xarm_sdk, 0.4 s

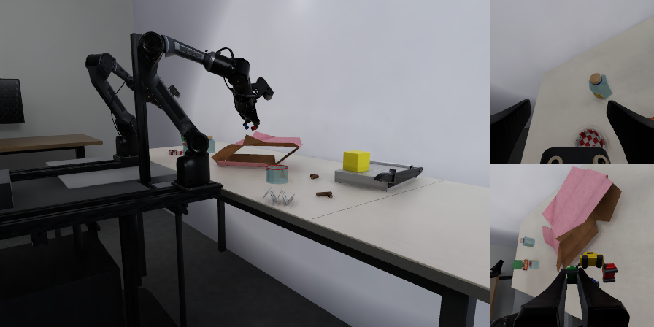R 245 -221 213, 55 59 -59, 4 -72 -69, 14. L 292 396 213, 87 26 -42, -2 -83 -56, 98. Camera -471 -1174 271, 58 79 -18, 80 -60 -1
right.set_servo_cartesian([244.9, -220.6, 213.2, -130.4, -24.8, -23.4])
right.set_gripper_position(116)
left.set_servo_cartesian([292.0, 395.8, 212.9, -126.8, -45.8, -45.4])
left.set_gripper_position(838)

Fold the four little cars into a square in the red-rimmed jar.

right.set_servo_cartesian([259.7, -254.8, 187.7, -134.4, -14.1, -31.0])
right.set_gripper_position(0)
left.set_servo_cartesian([268.0, 426.1, 161.9, -137.4, -47.4, -33.2])
left.set_gripper_position(850)
